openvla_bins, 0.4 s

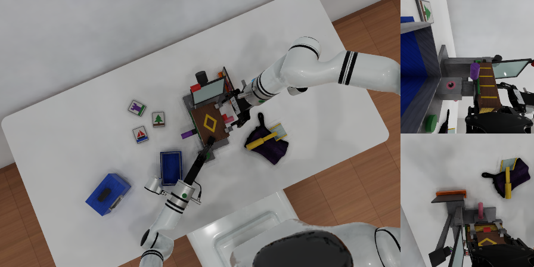R 85 -60 910, -32 23 92, 38 92 -10, 61. L 30 25 966, 49 -87 12, 1 -13 -99, 40. Camera 1087, 1 -12 -99

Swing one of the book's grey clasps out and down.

100 141 144 128 129 130 255 128 128 128 128 128 128 100
